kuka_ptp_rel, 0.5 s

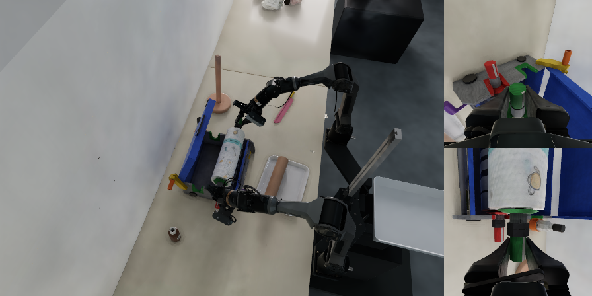R joints 9 101 -73 20 32 -99, 444 -181 160, 52 26 -82, 85 -1 53, 23. L joints -9 103 -72 -31 31 -67, 453 183 162, 53 -33 -78, 82 -2 57, 23. Camera 316 639 1234, 13 -52 -84, -97 -25 0

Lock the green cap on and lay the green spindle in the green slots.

R: PTP_REL {A1 -1.41, A2 11.06, A3 -11.71, A4 1.78, A5 -0.42, A6 -3.78}
R: GRIP(0.0)
L: PTP_REL {A1 0.46, A2 9.93, A3 -9.26, A4 -2.22, A5 -1.98, A6 2.31}
L: GRIP(0.0)
